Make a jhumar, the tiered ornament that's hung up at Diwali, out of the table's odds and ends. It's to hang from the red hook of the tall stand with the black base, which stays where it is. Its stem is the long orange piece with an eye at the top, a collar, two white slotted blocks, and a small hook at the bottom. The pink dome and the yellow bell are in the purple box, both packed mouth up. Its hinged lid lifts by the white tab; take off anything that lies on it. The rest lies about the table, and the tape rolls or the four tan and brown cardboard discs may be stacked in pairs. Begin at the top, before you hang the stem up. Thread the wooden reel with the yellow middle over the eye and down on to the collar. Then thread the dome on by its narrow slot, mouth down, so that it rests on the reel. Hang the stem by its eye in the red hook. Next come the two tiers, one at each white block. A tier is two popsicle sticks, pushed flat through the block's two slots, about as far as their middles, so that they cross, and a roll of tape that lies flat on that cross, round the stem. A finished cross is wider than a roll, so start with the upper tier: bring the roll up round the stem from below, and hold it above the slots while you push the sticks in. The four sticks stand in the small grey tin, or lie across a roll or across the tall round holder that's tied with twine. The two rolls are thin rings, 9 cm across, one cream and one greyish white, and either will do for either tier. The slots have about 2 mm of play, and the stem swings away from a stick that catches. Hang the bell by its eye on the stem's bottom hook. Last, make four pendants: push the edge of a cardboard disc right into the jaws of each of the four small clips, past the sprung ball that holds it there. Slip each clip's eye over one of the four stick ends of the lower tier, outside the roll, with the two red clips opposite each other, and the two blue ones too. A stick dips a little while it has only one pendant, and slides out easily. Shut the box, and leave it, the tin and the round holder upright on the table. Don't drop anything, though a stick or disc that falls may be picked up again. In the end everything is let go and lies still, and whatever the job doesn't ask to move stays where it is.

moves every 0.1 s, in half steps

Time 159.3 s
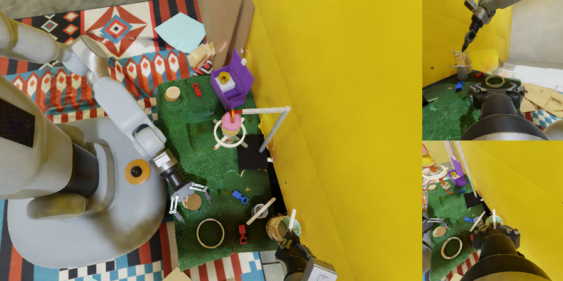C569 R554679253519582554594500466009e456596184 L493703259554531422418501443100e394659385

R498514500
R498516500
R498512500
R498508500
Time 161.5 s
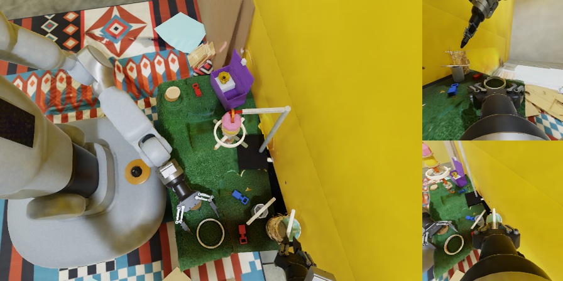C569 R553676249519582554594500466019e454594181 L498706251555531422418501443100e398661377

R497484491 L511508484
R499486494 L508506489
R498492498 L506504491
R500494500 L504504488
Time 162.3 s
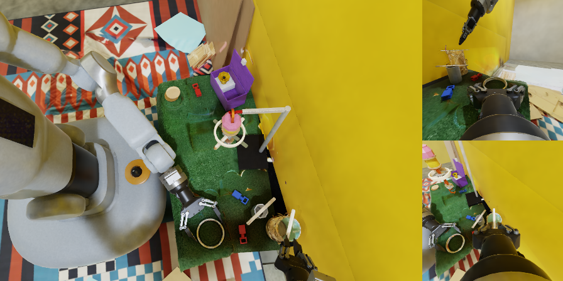C569 R553674248519582554594500466019e453593180 L500708247555531422418501443100e401662373

hold
hold
hold
L498500498500500500492
L500500498500500500492
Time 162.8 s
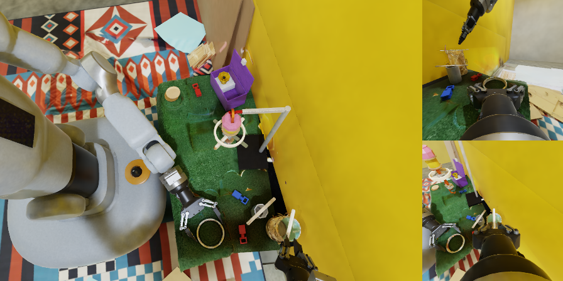C569 R553674248519582554594500466019e453593180 L500708247554531422418501443098e402662372

L500500500500500500484
L500500500500500500484
L500500500500500500486
L500500500500500500488
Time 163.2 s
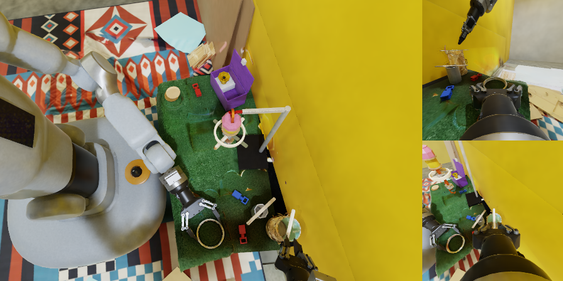C569 R553674248519582554594500466019e453593180 L500708247554531422418501443090e402662372

L500500500500500500492
L500500500500500500492
L500500500500500500492
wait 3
L500486500
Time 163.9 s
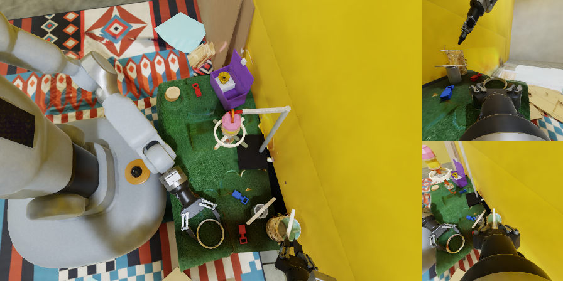C569 R553674248519582554594500466019e453593180 L500708247554531422418501443090e401662373

L500472500
L492458525
L483452552500498502490
L476466585
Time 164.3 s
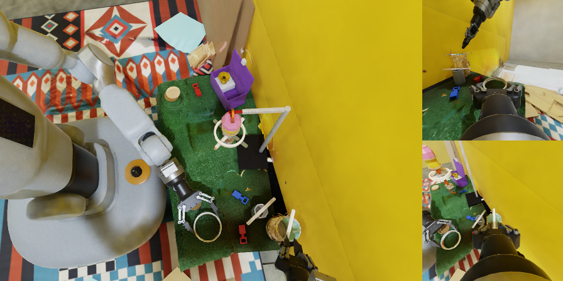C569 R553674248519582554594500466019e453593180 L497701254554532422418500443090e398659380

L470474596497500504490
L480486610
L492484610500498502490e445472564
L500484611e448472554
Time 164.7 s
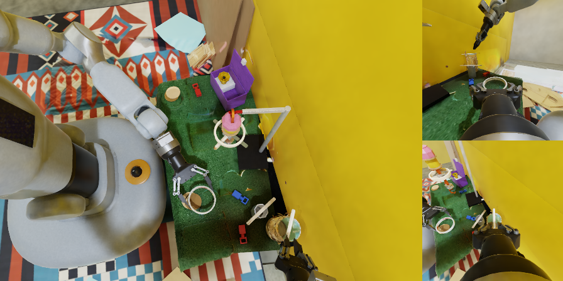C569 R553674248519582554594500466019e453593180 L493698276553533422418497443090e389653395

L506484612
L515482614
L520482613
L528480612503498496490
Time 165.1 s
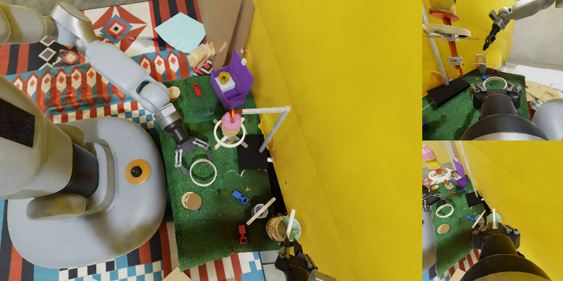C569 R553674248519582554594500466019e453593180 L495695298553533422418497443090e383645406

L534482613e483472530
R490496500496500487500 L545482609503500496490e493480519
R477490502490500474500 L553484608503500494490
R454490509485496455500 L565488570
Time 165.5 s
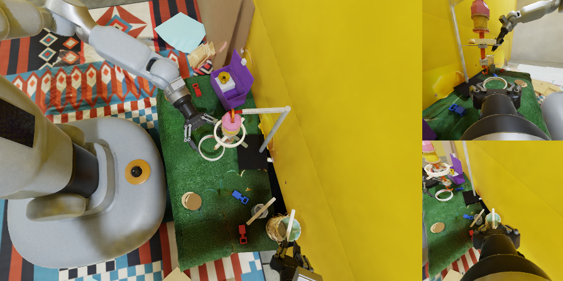C569 R552672247533581549592484465019e446592174 L504692318553533422417501444090e383641410

R438488518483494442500 L570492530
R421502523484492440500 L556478481498500498490
R418514527482492440500 L543470463495500495490
R415534524481492444500 L521448471489500492490e505520481
